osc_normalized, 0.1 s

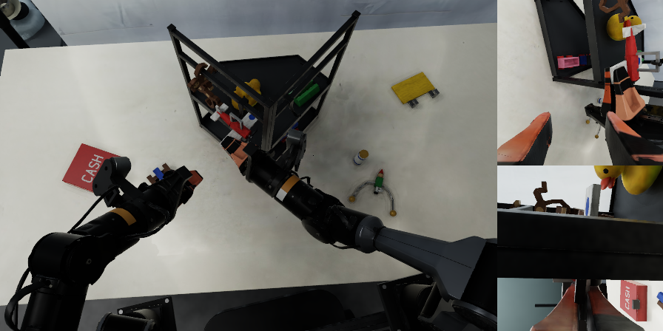R 326 79 247, 71 69 -12, -4 -12 -99, 7. L 240 158 279, 53 -50 -69, 35 -61 71, 46. Camera 73 59 874, 31 -2 -95, -8 -100 -1

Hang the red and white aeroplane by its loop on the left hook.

[0.000, 0.000, 0.000, 0.000, 0.000, 0.000, 0.48, 0.000, 0.000, 0.000, 0.000, 0.000, 0.000, 0.08]
